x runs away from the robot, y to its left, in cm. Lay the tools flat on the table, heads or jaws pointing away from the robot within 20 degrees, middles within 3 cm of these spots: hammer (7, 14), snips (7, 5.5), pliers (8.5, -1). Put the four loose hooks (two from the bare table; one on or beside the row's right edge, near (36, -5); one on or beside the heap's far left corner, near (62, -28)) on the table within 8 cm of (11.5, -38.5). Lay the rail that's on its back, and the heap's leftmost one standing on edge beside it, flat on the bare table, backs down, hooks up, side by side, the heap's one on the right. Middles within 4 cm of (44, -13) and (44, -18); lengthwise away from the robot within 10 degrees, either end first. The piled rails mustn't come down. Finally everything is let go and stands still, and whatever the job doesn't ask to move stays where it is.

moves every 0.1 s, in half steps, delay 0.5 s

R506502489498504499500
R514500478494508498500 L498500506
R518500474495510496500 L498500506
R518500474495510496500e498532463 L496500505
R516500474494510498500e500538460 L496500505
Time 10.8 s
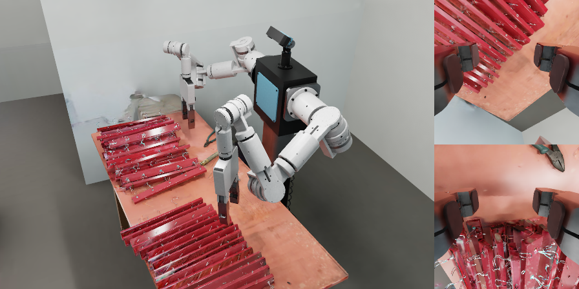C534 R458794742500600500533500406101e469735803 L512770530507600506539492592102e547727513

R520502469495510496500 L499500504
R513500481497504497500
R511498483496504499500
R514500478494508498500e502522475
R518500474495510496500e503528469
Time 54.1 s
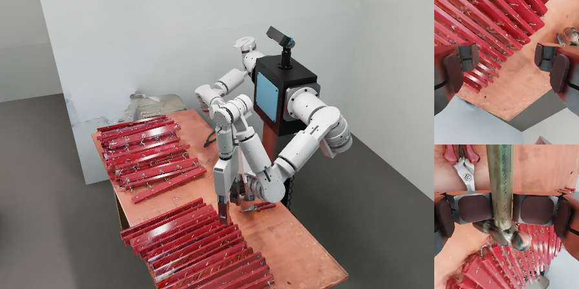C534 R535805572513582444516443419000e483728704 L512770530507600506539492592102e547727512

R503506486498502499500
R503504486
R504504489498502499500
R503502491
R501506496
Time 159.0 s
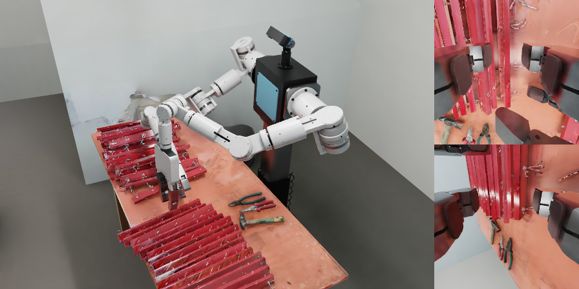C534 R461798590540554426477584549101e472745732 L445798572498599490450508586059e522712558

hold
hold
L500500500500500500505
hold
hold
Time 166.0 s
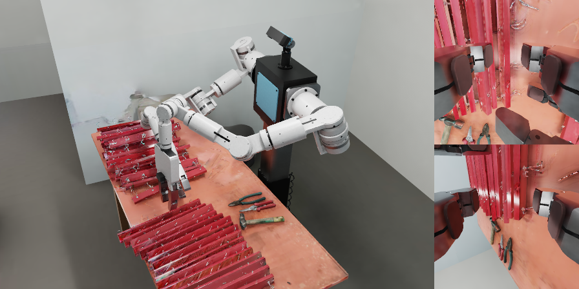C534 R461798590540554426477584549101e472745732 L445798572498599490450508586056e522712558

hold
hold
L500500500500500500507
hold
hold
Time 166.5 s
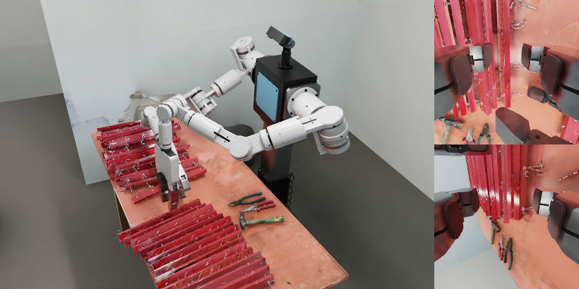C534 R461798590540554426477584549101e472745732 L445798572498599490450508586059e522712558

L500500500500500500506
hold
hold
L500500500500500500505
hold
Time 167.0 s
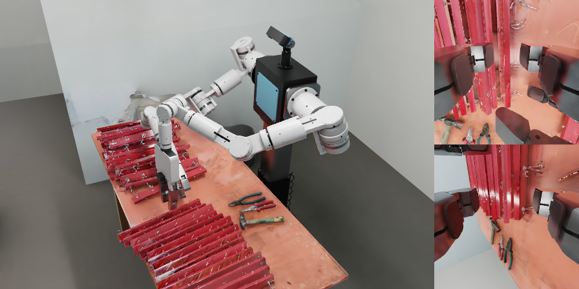C534 R461798590540554426477584549101e472745732 L445798572498599490450508586058e522712558

hold
L501500498500500500506
hold
hold
L500500500500500500505
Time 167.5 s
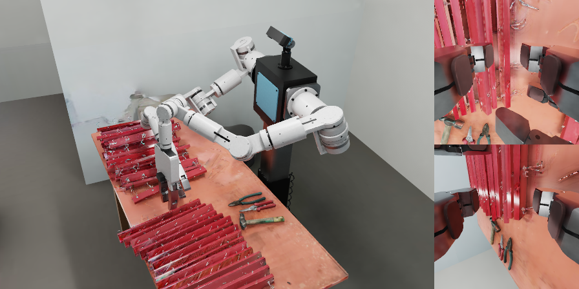C534 R461798590540554426477584549101e472745732 L445798572498599490450508586056e522712558

hold
hold
L500500500500500500505
hold
hold
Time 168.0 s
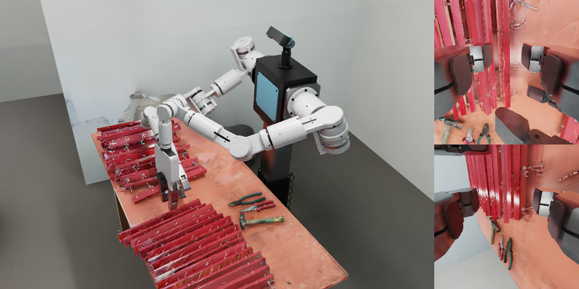C534 R461798590540554426477584549101e472745732 L445798572498599490450508586059e522712558

L500500500500500500505
hold
hold
hold
L503508503494500498492
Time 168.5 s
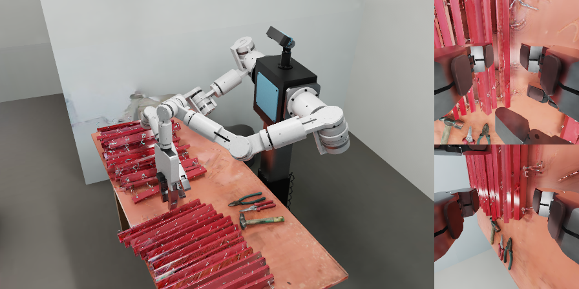C534 R461798590540554426477584549101e472745732 L445798572498599490450508586058e522712558

L505516504488500498500
L504516506486500497513
L502516505489502496492
L502514505489502496500
L502512505488500498514
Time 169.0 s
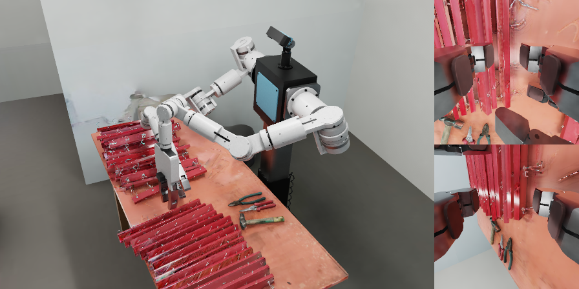C534 R461798590540554426477584549101e472745732 L445798572498599489450509586047e521712559

L502512505490500498500
L501512503494502498500
L502510501494500498493
L502508501494500500500
L501508503494502500512
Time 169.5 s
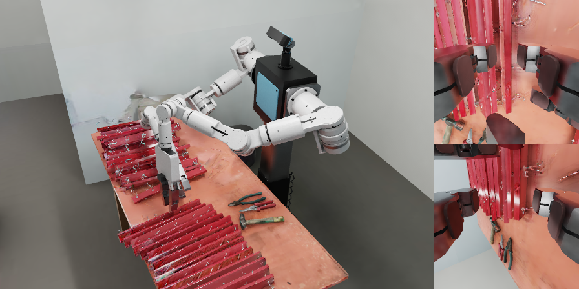C534 R461798590540554426477584549101e472745732 L446803573501598478450519585043e520711568

L502508501
L501504498
L501504498e499488504
L501506498e499490504
L500504494498500499508e499498508
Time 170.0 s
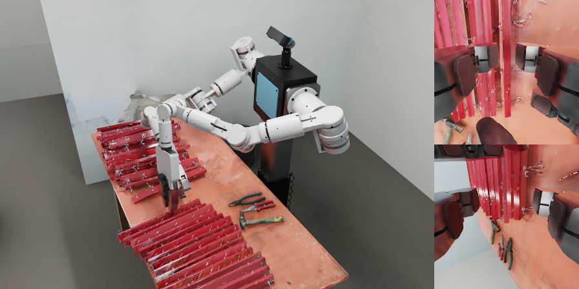C534 R461798590540554426477584549101e472745732 L446805573502596472451525583036e520709574

L501504498e500500511
L500504500
L500504500500500500508
hold
L500504500
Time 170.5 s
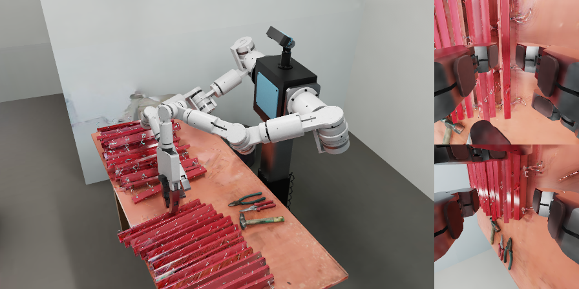C534 R461798590540554426477584549101e472745732 L447807573502596471451526583038e520709574

L501506498
L501506498
L501504498500500500509
L501504498
L501506498
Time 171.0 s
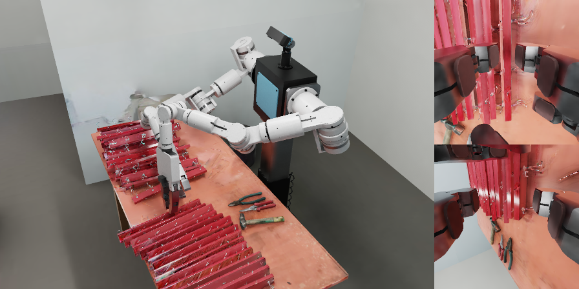C534 R461798590540554426477584549101e472745732 L447807572502596470451527583038e520709575

L501504498
hold
L500502500500500500506
hold
hold
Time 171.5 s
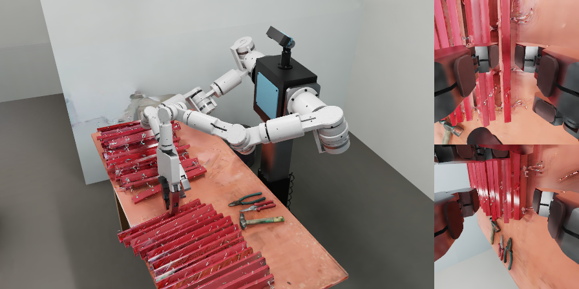C534 R461798590540554426477584549101e472745732 L447809573502596471452527583038e520710574

L500500500500500500508
hold
L500500500500500500505
hold
hold
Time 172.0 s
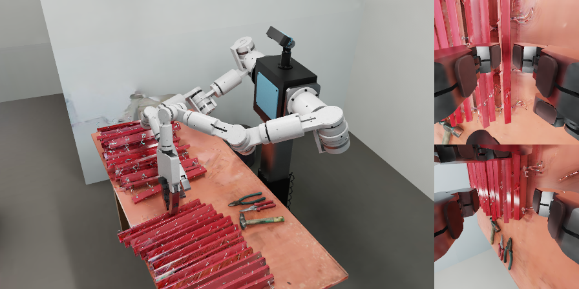C534 R461798590540554426477584549101e472745732 L447809572502596471452527583035e520710574

L500500500500500500510
hold
hold
hold
hold
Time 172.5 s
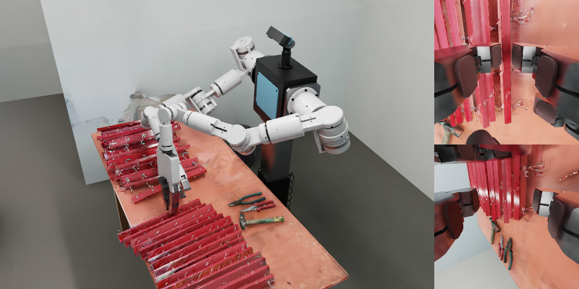C534 R461798590540554426477584549101e472745732 L447809572502596471452527583033e520710574

L500500500500500500506
hold
hold
L500500500500500500509
hold
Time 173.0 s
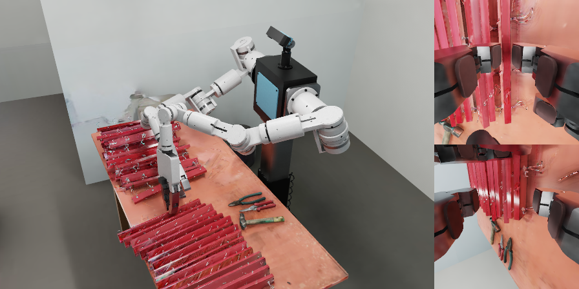C534 R461798590540554426477584549101e472745732 L447809572502596471452527583033e520710574

L498500499500500500505
hold
hold
L500500500500500500509
hold
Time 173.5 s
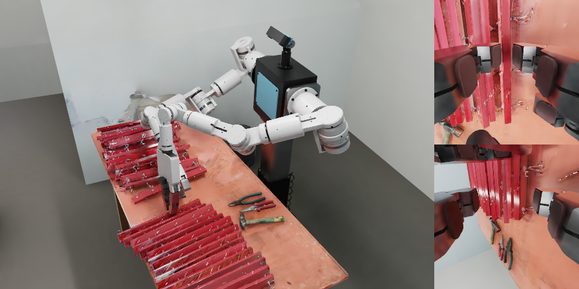C534 R461798590540554426477584549101e472745732 L447809572502596471452527583033e520710574

hold
hold
hold
L500500500500500500509
hold
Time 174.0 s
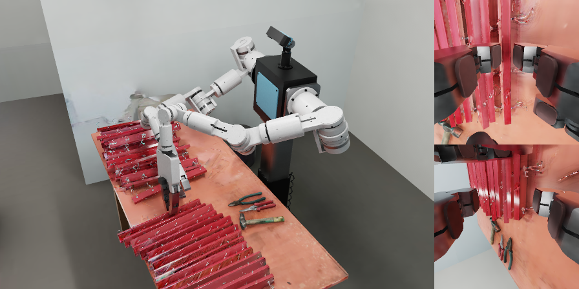C534 R461798590540554426477584549101e472745732 L447809572502596471451527583033e520710574

hold
L500500500500500500506
hold
L500500500500500500506
hold
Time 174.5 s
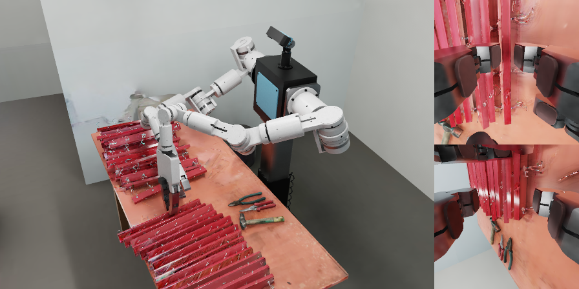C534 R461798590540554426477584549101e472745732 L447809572502596471451527583033e520710574

hold
L500500500500500500509
hold
hold
hold
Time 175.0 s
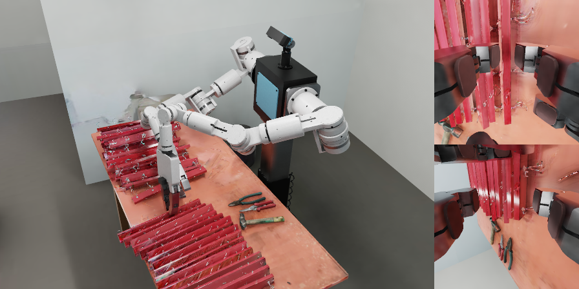C534 R461798590540554426477584549101e472745732 L447809572502596471451527583032e520710574

hold
L500500500500500500508
hold
hold
L500500500500500500506
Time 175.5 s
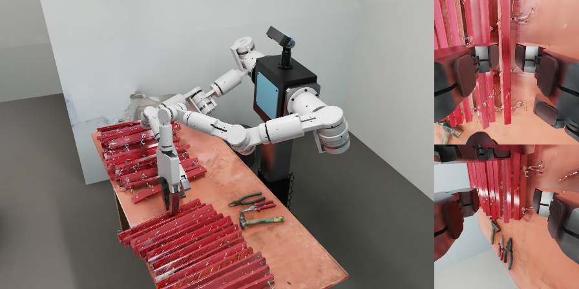C534 R461798590540554426477584549101e472745732 L447809572502596471451527583032e520710574

hold
L500500500500500500506
hold
hold
L500500500500500500509
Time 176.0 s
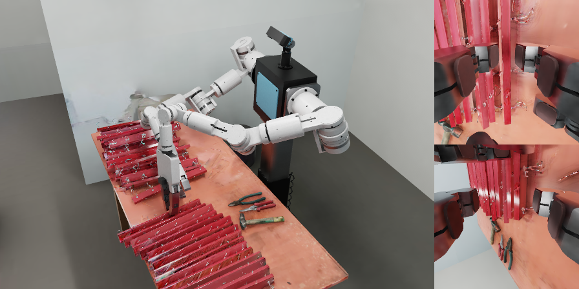C534 R461798590540554426477584549101e472745732 L447809572502596471451527583033e520710574

hold
hold
L500500500500500500505
hold
L500500500500500500506
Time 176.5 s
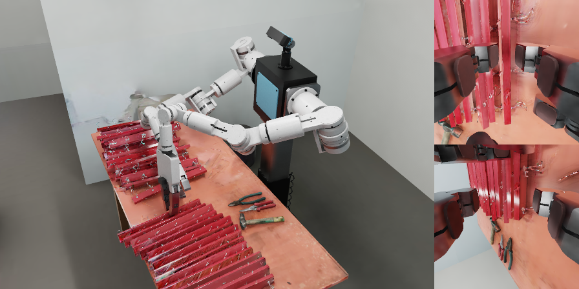C534 R461798590540554426477584549101e472745732 L447809572502596471451527583036e520710574

L500500500
hold
L500500500500500500508
hold
L500500500500500500505
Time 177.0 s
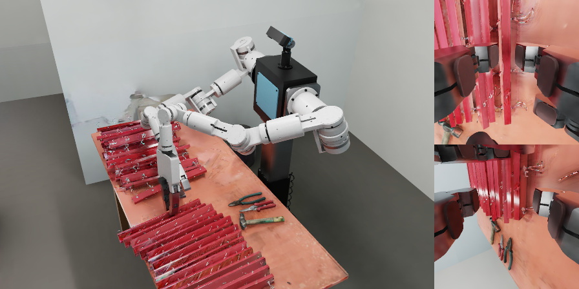C534 R461798590540554426477584549101e472745732 L447809572502596471451527583037e520710574

hold
hold
L500500500500500500509
hold
L500500500500500500505
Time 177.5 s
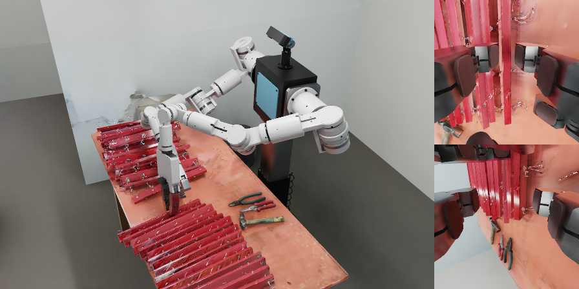C534 R461798590540554426477584549101e472745732 L447809572502596471451527583038e520710574

hold
hold
L500500500500500500509
hold
hold
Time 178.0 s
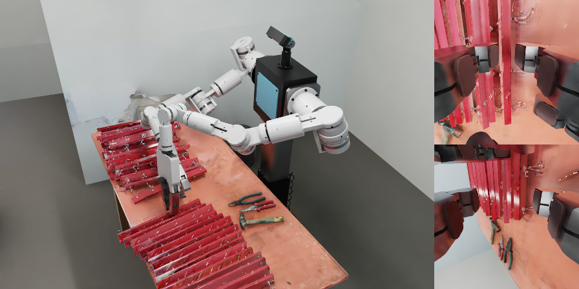C534 R461798590540554426477584549101e472745732 L447809572502596471451527583038e520710574

L500500500500500500505
hold
L500500500500500500505
hold
hold
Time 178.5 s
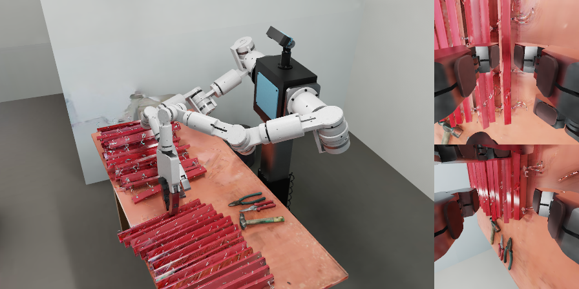C534 R461798590540554426477584549101e472745732 L447809572502596471451527583037e520710574

R502504494 L501504498500500500508
R506508489 L501508498
R505506493 L501506498
R505504493 L501504498
R505506491 L499504497
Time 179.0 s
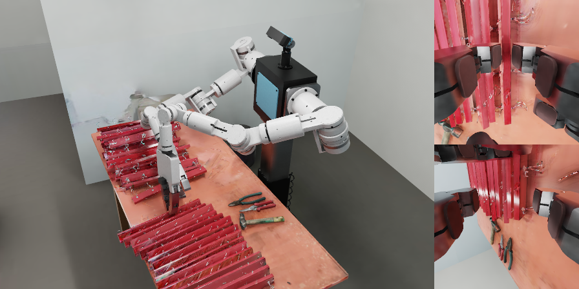C534 R461798590540554426477584549101e472745732 L447809572502596471451527583033e520710574

R507506492 L499504497500500500505e501508509
R505506493 L500502500500500500495e501510509
R505506493 L503504503500500500495
R505506493 L502504501500500500505
R505504493 L500504500500500500506
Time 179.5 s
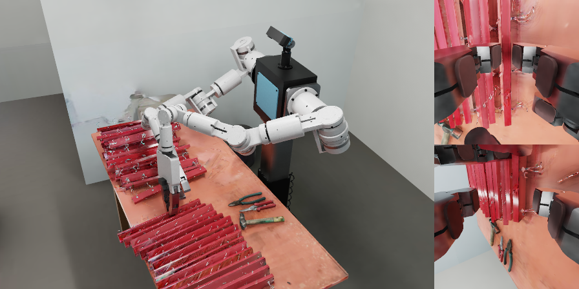C534 R461800589539554426477584550101e472745731 L447810572502596471452527583033e520711574

R504504495 L500502500500500500493
R504504495
R502504494
R504504495
R503504497
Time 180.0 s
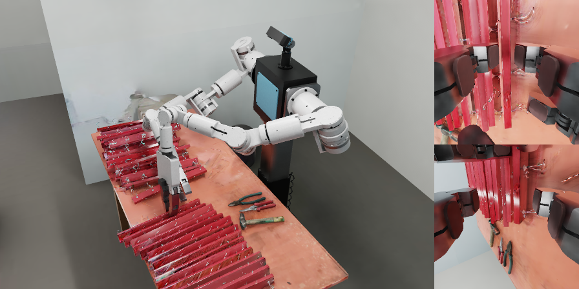C534 R462801587539554426477584550101e473745730 L446811572502596471452527583032e521713574

R501502496
L501500498
R503502499 L501500498500500500496
R503502497
R501502496
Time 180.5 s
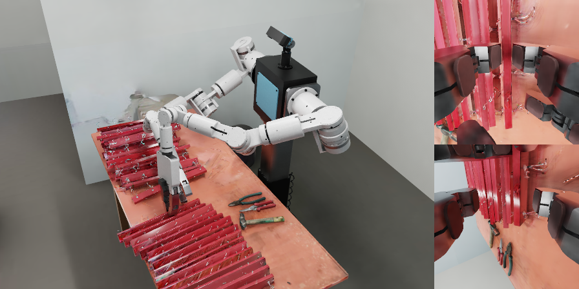C534 R463802586539555426477584550101e474745729 L446811572502596471452527583024e521713574

R501502496
R501502496 L500500500
R503502497 L500502500
R503502497 L500502500500500500505
R501502496
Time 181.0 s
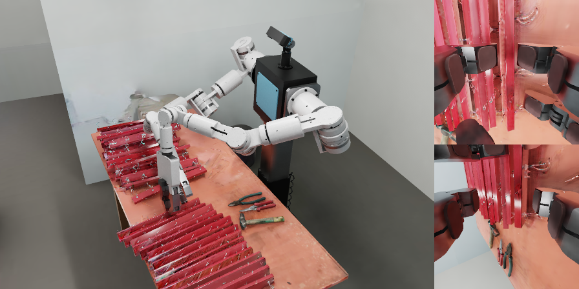C534 R464803586539555426477584550101e474745728 L446811572502596471452527583017e521713574

hold
hold
hold
hold
hold
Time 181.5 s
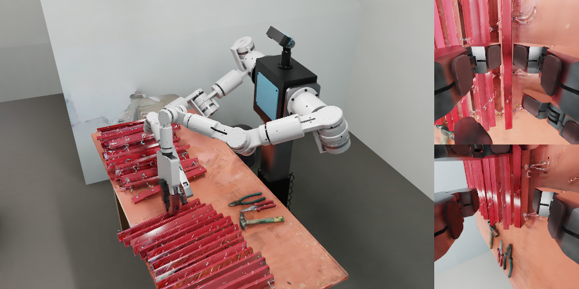C534 R464803585539555426477584550101e474745727 L446811572502596471452527583020e521713574

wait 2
L503496499
L504492501501498498500
L502490501501498496496e497482508
L501488498
L501486496e500494500
L503488499e501498498
L501496503503500499509
hold
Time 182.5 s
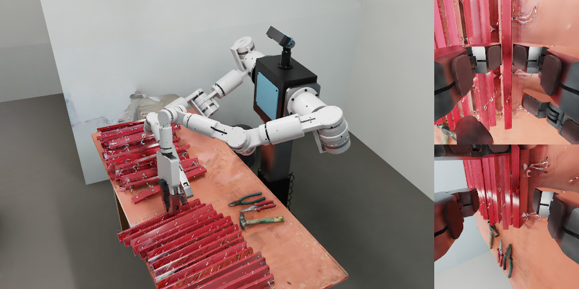C534 R464804585540555426477584550101e475745727 L447811571503596471451527583017e520712574

hold
hold
hold
hold
hold
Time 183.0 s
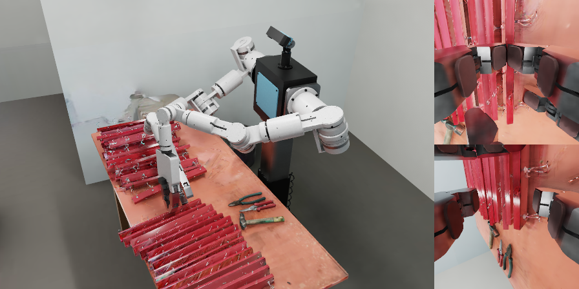C534 R464804584540555426477584550101e475745727 L447808571504596471451527583013e520708575

hold
L497498501499500502513
L495496502497502503513
L494502504499502504514
L496506505499500502510e501512503
L498510499e501510509
L501510503500500500507
L500508500
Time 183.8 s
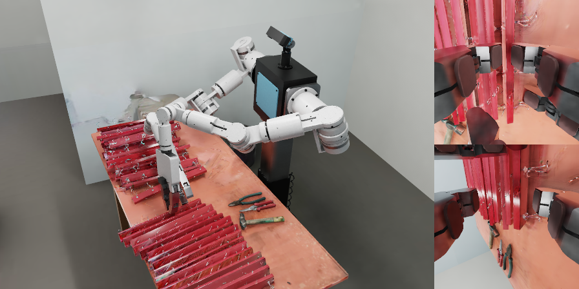C534 R464804584540555426477584550101e475745727 L447808571503596471451527583024e520709575

L501508498
L501506496
L501504496
L501504498500500500496
L499504497500500500491
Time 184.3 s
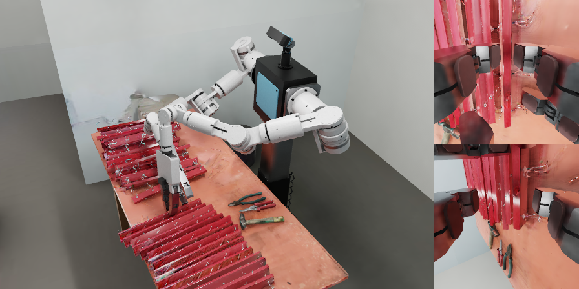C534 R464804584540555426477584550101e475745727 L447810572502595470451527583033e520711575

L501504498500500500496
Le502518505
L501504496500498500496e502518505
L502506501
L500504500500500500508
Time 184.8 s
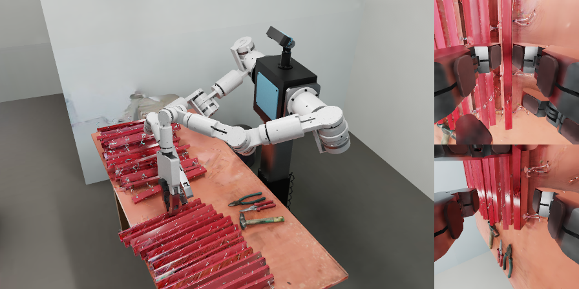C534 R464804584540555426477584550101e475745727 L447811572502596471452527583025e520712574

L500504500
L500504500500500500496
L501504498
L501504498
hold
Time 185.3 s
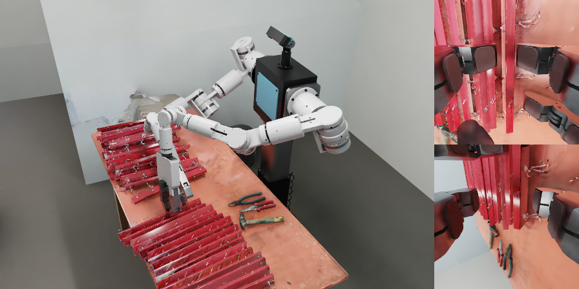C534 R464804584540555426477584550101e475745727 L446812570502595470451527583015e521714575

L501504498
L498504499
L500500500
L500500500
L499488502
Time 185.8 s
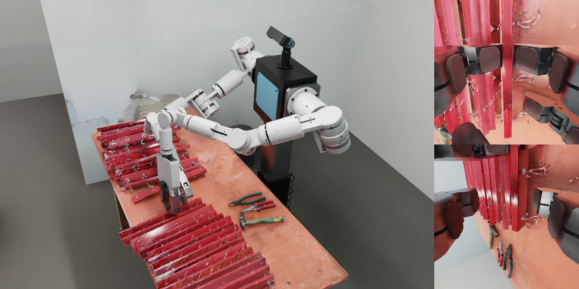C534 R464804584540555426477584550101e475745727 L447813570503595470451527583007e521714575

L498480506
L499486504
L499494502
hold
hold
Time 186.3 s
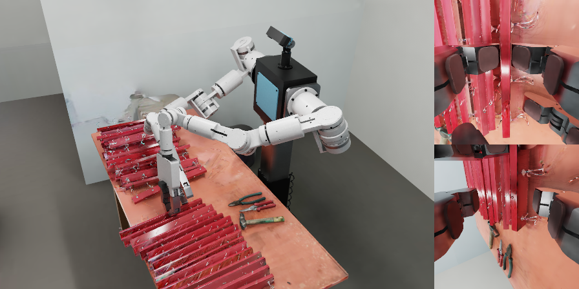C534 R464804584540555426477584550101e475745727 L447813570502595470451527583010e521715575

hold
hold
hold
hold
hold
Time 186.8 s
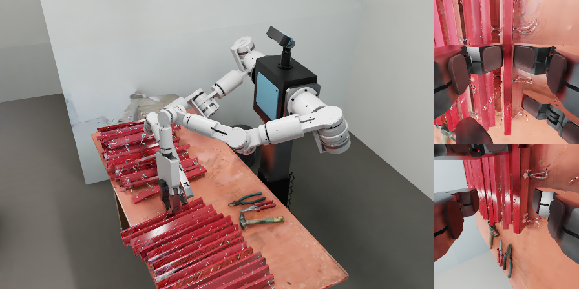C534 R464804584540555426477584550101e475745727 L446811571502596471451527583009e521713575

hold
hold
hold
hold
hold
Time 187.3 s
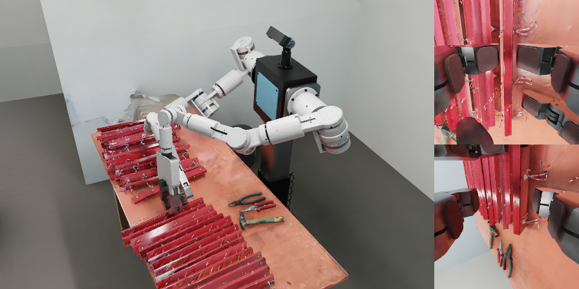C534 R464804584540555426477584550101e475745727 L446811571502596471451527583010e521713575

hold
hold
L500502500498500499509
L500502500496500499509
L500498500496500499516
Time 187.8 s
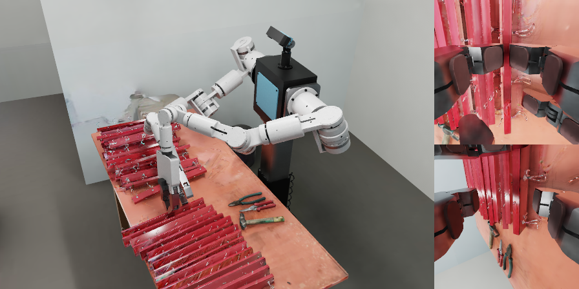C534 R464804584540555426477584550101e475745727 L446810571502595470452527583008e521712575

L501496498494500498515
L501500496494500498510
L500500500500500500500
L500500500
L495496509
L497492503
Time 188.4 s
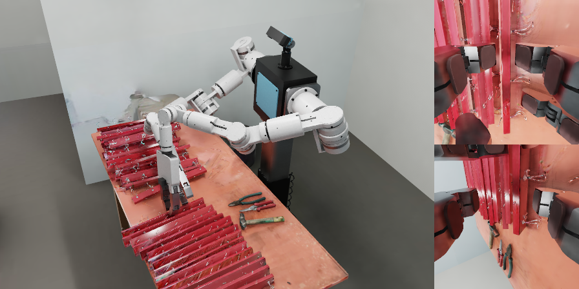C534 R464804584540555426477584550101e475745727 L446810572502595469452528583027e520708576

L496494499497500501506e499488502
hold
hold
L499500497500498500505
L500500500500500500505
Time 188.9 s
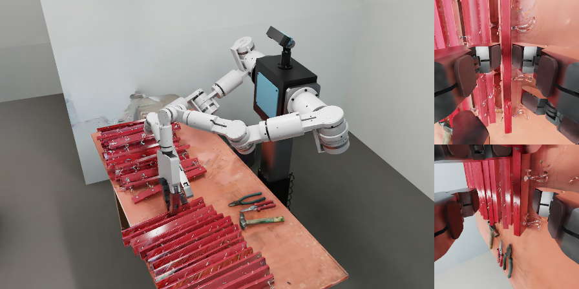C534 R464804584540555426477584550101e475745727 L447811573503595469453529583030e520706577

hold
L500500500500500500505
hold
hold
L499500502500500500506
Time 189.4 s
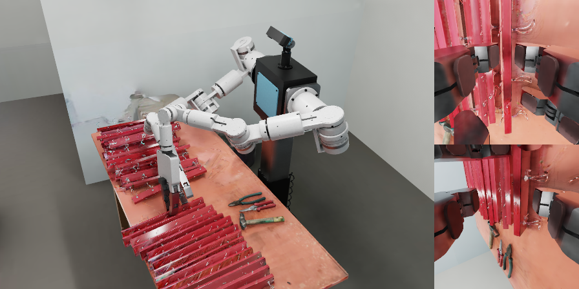C534 R464804584540555426477584550101e475745727 L447810572503595468452529583031e520705577

hold
hold
L500500500500500500507
hold
hold
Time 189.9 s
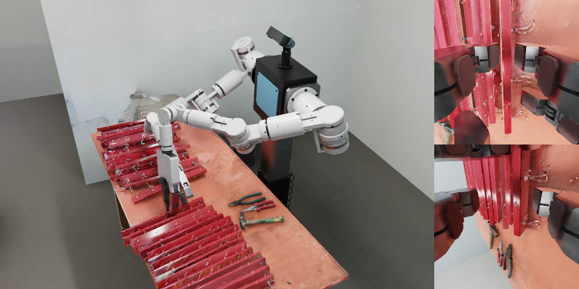C534 R464804584540555426477584550101e475745727 L447810572503595468452529583035e520705577

L500500500500500500506
hold
hold
L500500500500500500506
hold
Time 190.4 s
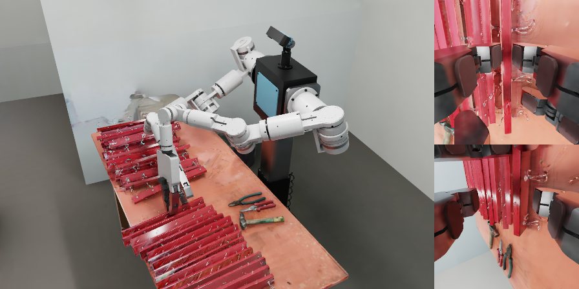C534 R464804584540555426477584550101e475745727 L447810572503595468452530583031e520705577

hold
L500500500500500500506
hold
hold
L500500500500500500506
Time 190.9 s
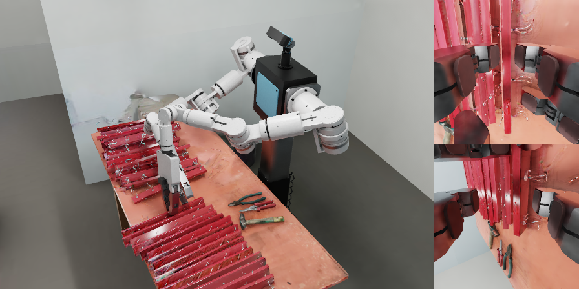C534 R464804584540555426477584550101e475745727 L447810572503595468452530583031e520705577

hold
hold
L500500500500500500505
hold
hold
